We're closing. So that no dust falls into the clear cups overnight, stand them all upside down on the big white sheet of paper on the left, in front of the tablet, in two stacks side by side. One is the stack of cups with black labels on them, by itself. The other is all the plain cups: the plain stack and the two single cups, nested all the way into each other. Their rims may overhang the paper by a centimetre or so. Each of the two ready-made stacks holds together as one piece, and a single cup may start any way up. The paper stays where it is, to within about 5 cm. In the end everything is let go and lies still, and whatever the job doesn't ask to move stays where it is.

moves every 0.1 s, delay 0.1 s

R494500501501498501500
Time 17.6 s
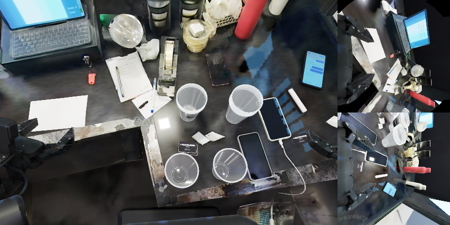C568 R612655311469556577593499538108e581648199 L419657310518558579597501476108e428646189

R488500501501496501500
R474501502503491503500
R462500503505486505500e503497490
R450502504506482507500e506496489
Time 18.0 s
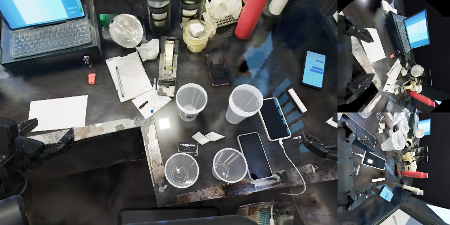C568 R601654312457550575587500549108e581648199 L419657310518558579597501476108e428646189

R444505503506479506500
R443506504506479506500
R445504505506480506500
R455503505505484506500e513496503
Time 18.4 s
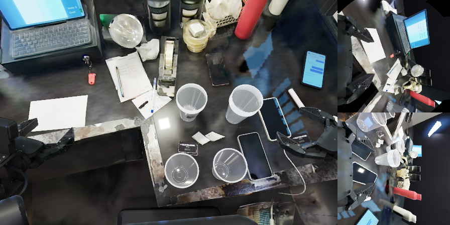C568 R579655314433539563569501573108e582647198 L419657310518558579597501476108e428646189

R464503504504487505500e518494501
R478506500502491502500
R485504501501495501500
R493500501
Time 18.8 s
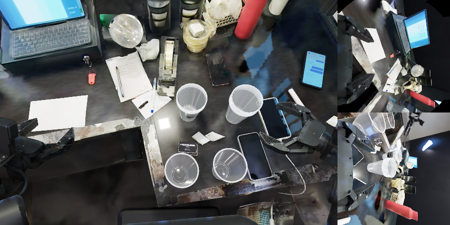C568 R568656316423533555558500581108e586646199 L419657310518558579597501476108e428646189

R497500500e507497499
Re507497498
hold
hold
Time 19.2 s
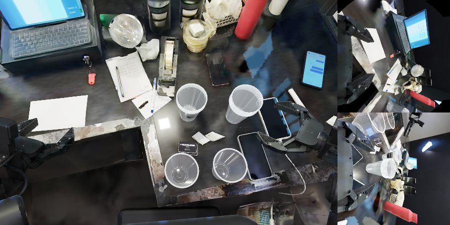C568 R568656316423533555558500582108e587646199 L419657310518558579597501476108e428646189

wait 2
R495502504
R490504507
R479507513
R472510518500500501500e502501510
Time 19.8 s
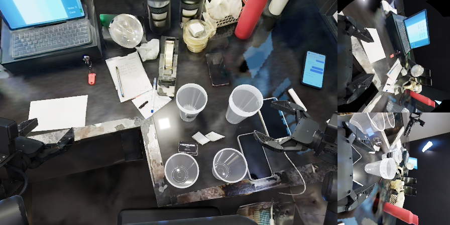C568 R564658319423533555558500581108e587646200 L419657310518558579597501476108e428646189

R469510519e505500511
R473511516
R480506511501499501460 Le493497497
R487503507501499501460 Le492496496
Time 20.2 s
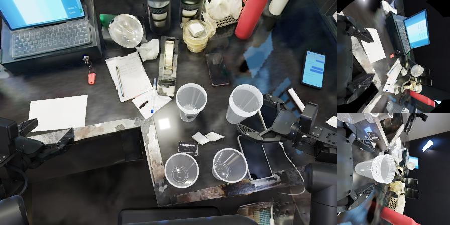C568 R553662326423532555558500582104e587647204 L420657310519558579597501476108e427646189

R495502504500500500460e506498503 L497500499
R498499502500500500473e507497501
R500500499500499499487
R499500500500500500487
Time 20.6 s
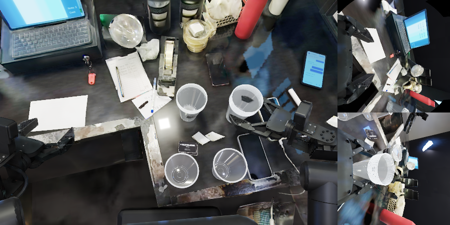C568 R552662327423532555558500582076e587647205 L419657310519558579597501476108e426646189

R499495499500500501487 L505497501501501497483
R498490498 L510495503502501494483
R496476494499501505490 L520488508505503487486
R494465490498502508490 L529482512507505481494
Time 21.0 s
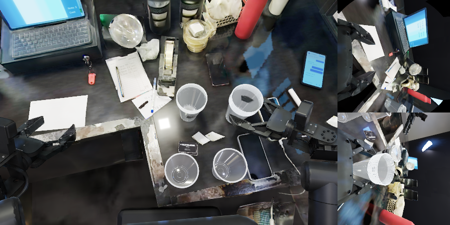C568 R551658325422530555558504581076e587647202 L425654311527554580596492473092e429647191

R488458479497505516490e492499478 L536476515509505476500
R483454470495506522490e483500467 L541472517510506472500e525510521
R481461466493507525490 L543471518510507470500e522507518
R480461470494508527490 L539473517510506471500
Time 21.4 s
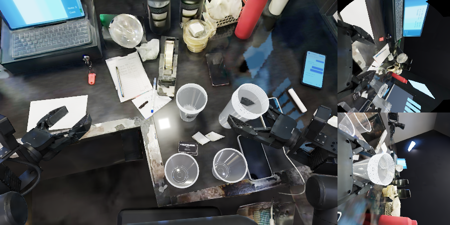C568 R544641315420510559560527576076e580647194 L443643316552527581583460461091e438651196

R476463480493508528490e459499471 L541473515510506471500
R474463490493508528490e477494474 L541476511509506472500
R469465501492507527490 L544477504508507471500
R466466510492507527490 L547477499508508471500
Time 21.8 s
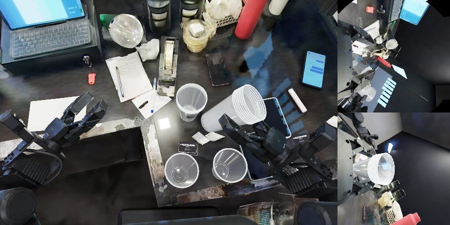C568 R534626312430485570551558564076e567646185 L460630321563490577556437446091e442651195

R463462516494506528490e496500499 L548478496508508471500e503496485
R461463519494505529490e496503505 L549478493508508470500e504497489
R461467519493505527490 L548480492508508472500
R462466518494504526490 L548479492508508473500
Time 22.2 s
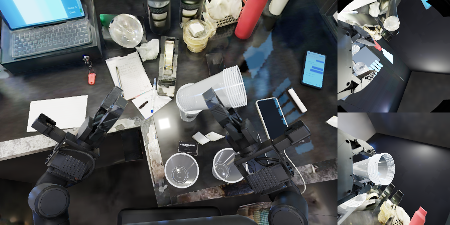C568 R521611321449467579530580552076e563647186 L478619318559454567520429433091e444650192

R469469514496503522490e493508520 L539481494507507477500e504502507
R473475511497503517490e497507521 L533484495506506482500e501503510
R481483507499501510490 L523490496504504489500
R485487503500500506490 L516494497502503493500
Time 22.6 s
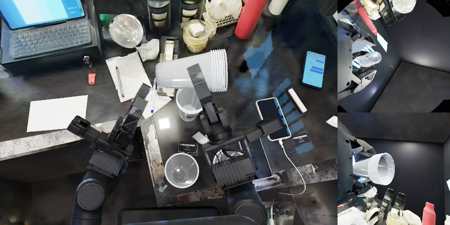C568 R511602326462460583511587547076e560649191 L491612316548435558496432427091e446651194

R496493503500501503490 L506497499501501496500e495501504
R498495500e505501505 L502498500e491501503
R501497500e507501504 L502501500
R499498500
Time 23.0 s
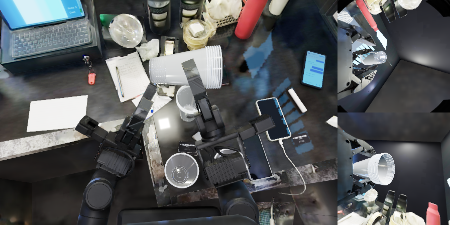C568 R510601327464459584509588547076e559650193 L492611316547432557493433426091e446651195

R499498500
R500498500
R500497500
R500497500
R500498500
R500498500
R501498500
R501497500
R500497500
R500497500 L503496503
R501497500 L505493506
R501497500e518501509 L510486512e490503516
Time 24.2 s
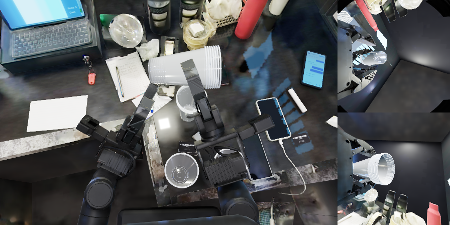C568 R510601327464459584509588547076e561650194 L493610317547433557493433426091e445651197

R501497500e524502512 L514480516e488504523
R497498499 L516479515
R497498499 L514481514
R499498500e517500511 L509487510501500499460e491502518
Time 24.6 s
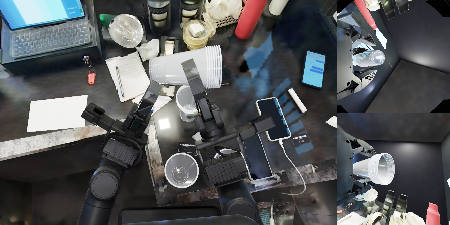C568 R510601327464459584509588547076e567650197 L499603323546433557493433426091e443652204

R500498500e523500514 L506492506501500499460e484501515
R497497499 L505498502500501501465
R498497499 L503499500500501500483
R498498499 L502500499500500500487
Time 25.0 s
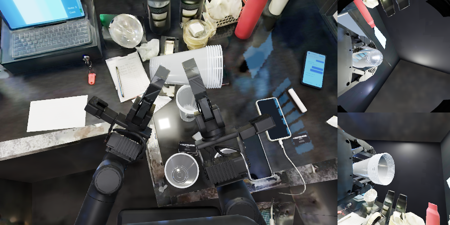C568 R510600327464459584509588547076e572650200 L500601325546432557493433426062e440653208

R498498499 L502500499500500500487
R498499498500499500532 L502500499500501500487
R499499498500499500532 L502500499
R502501496500500500527e516498505
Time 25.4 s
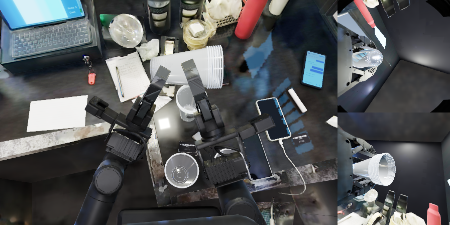C568 R509600327463459583509588547095e573650200 L500601325546432557492433426062e439653209

R505503494500501500513e521496504 Le479498508
R506507485 L494500500499499503490e468496506
R510510479501499499500 L491502500497498507490
R519514485502496491500 L474502500494495512490
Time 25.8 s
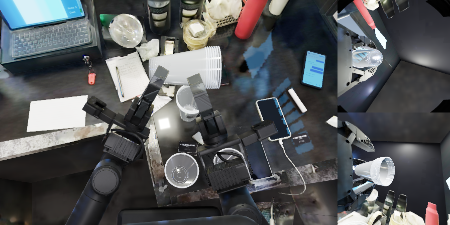C568 R512603321463458583509587548108e583646199 L498602325548435559496431428062e429650209

R527513494504494484500 L459506501492492518490
R528506509508492477500 L446507501490490524490e439473477
R522504521509490473500 L441507501488489526490
R520509522510491471500 L438506501489488528490
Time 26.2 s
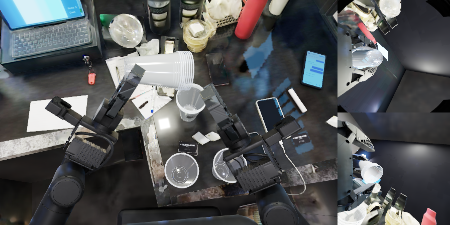C568 R520608322441467574526579556108e604635202 L478606327555463575529424441062e409640202

R517516517510490471500 L439508501488489528490
R512529508509489471500 L440511501488489528490
R511535503510490472500e523471516 L442513501488489529490e468456484
R508541498509490472500e516477513 L445522501487489528490e479466487
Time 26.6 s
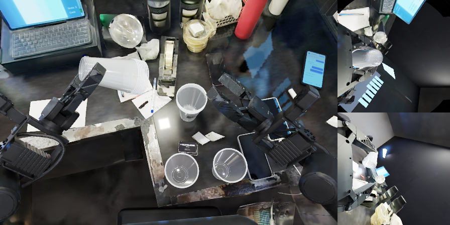C568 R524619325420488559544555571108e620621213 L453612329550501587566435462062e389623196

R508542497508490472500 L447526501488488528490
R507541496509489472500 L451535501488488528490
R506542496509489472500 L455539501488489527490
R506540496508490474500 L457541501488489526490
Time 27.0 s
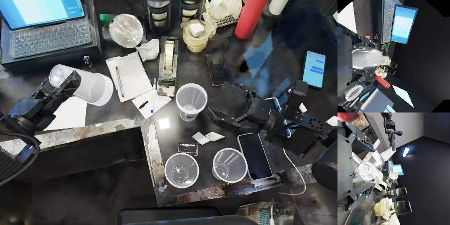C568 R526638322413518546549526583108e626613218 L433627330527533590592464486062e382611195

R506537496507490475500 L458541501488489526490
R504530497506492480500 L467535501490492521490
R503523498506493484500e498502508 L475529500491494517490
R501515498504495490500e497504504 L482519500494496511490
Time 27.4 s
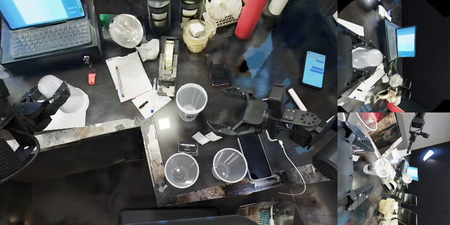C568 R529653320417542537542504591108e627609223 L418642331501551586600494502062e378605201

R499506500502497495500 L490510501497498507490e498498508
R499502500501499497500 L494505501499498504490
hold
hold
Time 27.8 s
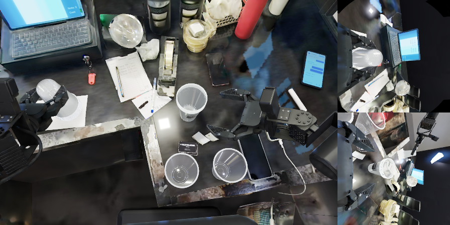C568 R529655320418545536541500591108e627610224 L415645331497553584600500504062e377603204

L498498501
L498498500
hold
hold
hold
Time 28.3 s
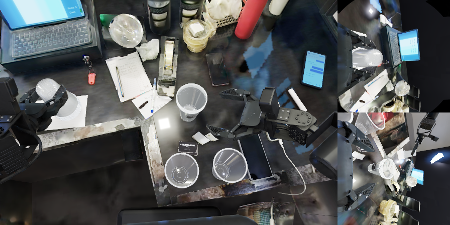C568 R528654320418545536541500591108e626611225 L415644331496553585600500504062e377603204

hold
R495502503 L500505501
R489506505 L500511501
R478512508 L500518500
R470516511 L500519500
R468514511 L500515500
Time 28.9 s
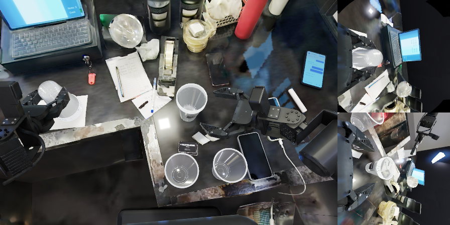C568 R521659324419546536541499591108e621617228 L415650331496553585600501505062e377604204

R470513511500499502500 L501510500
R479509508500500502460 L501505501500500499519
R486507504499500501460 L501502500500501499519
R494504502500500500460 L500500500500500500515
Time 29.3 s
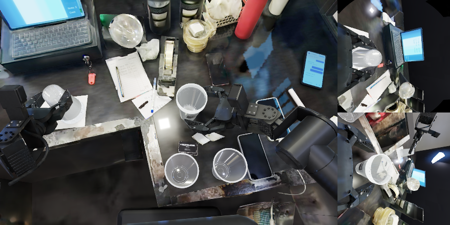C568 R513662327418544536541500591089e615625232 L415652331497553585600500504074e377604204

R498502500500500500473 L499501500500500500506
R500501499500500500486 L501498498
R500501499499500500486 L500495496
R499496499499500501486 L502487490
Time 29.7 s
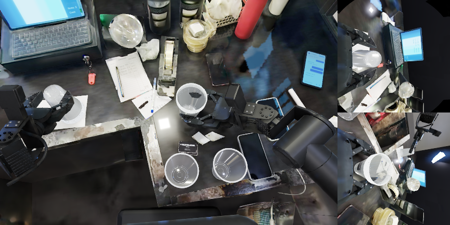C568 R512663327418544536541500591077e614625233 L415651331497553585600500504079e378605201

R499491500 L503481485
R497476502498503505490 L509472480501500493512
R495464503496506508490e496506496 L514468476501500487512
R492459505493510515490e489516490 L522474479501500480509
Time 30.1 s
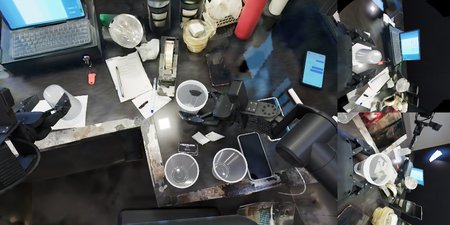C568 R511655328417541538545506589077e613627232 L418641322502553585599490504088e381608194

R488458506490514521490 L528481485502500474500
R488466506488515523490 L531486488502499471500e523524478
R487468506488515523490 L532489489502499470500e525525480
R486472507487515523490 L534489492502500469500
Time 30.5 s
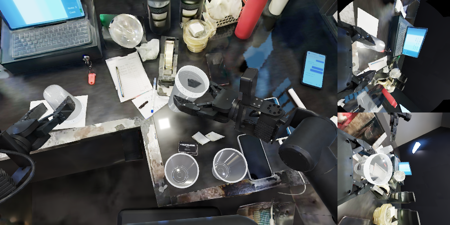C568 R507639331417522552556535575077e604636227 L431634316522546586587451504091e389615184

R484472507488515524490 L534491493502500469500
R481476508488515524490e448532479 L533491498502500469500
R478478507487515524490e442529480 L534492502501501469500
R476478508487515525490 L532493509501500469500
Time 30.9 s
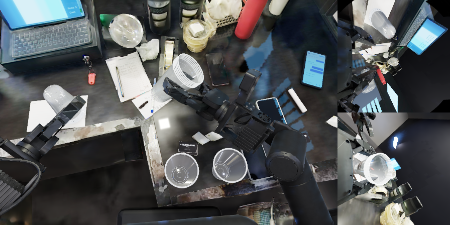C568 R500629336427505569555565553077e586647221 L445630315540530586557418502091e398624180

R473480507488515525490 L532493513502500469500e524529509
R473483506488514523490 L533492516502501468500
R473484506488513522490e455505492 L532491518501501468500
R478486505491510518490e470501498 L530492517501500470500
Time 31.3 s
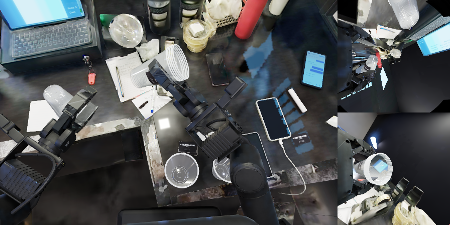C568 R492621341446496584538588529077e564652215 L458627321549508587515401501091e408634183

R478490501493506514490 L530493516502500471500
R486493502495505509490 L525494513501501476500
R489496501497503506490e499500508 L520496511501501481500
R494498500499501503490e509500511 L513496508501500488500
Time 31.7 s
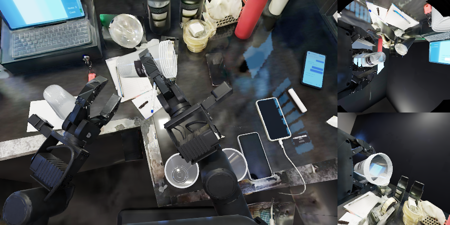C568 R487618342454494588526594520077e557653216 L467624326549489586481402499091e418642188

R495500499 L509499505500500492500
R498500499 L504499502500500496500
Re505500504
Re505500504
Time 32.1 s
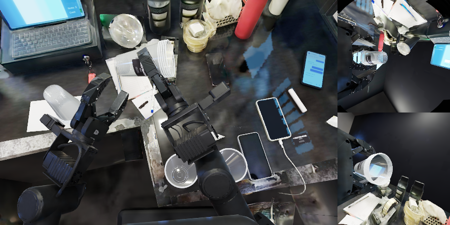C568 R486618342453494588526595520077e559653218 L469623327548487587474403499091e421644189

R498500500
hold
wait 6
L502499505
L505498509
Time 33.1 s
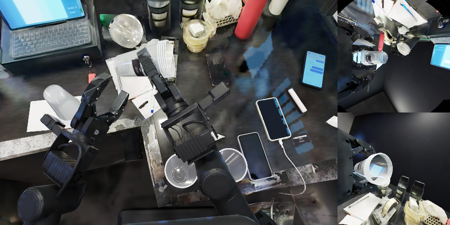C568 R486618342453494588526595520077e561652219 L470623328548486587474404500091e422645191

Re515498511 L510496519
Re520498515 L514496527e499509531
R498500499 L514494526e497507532
R498500499 L514495523
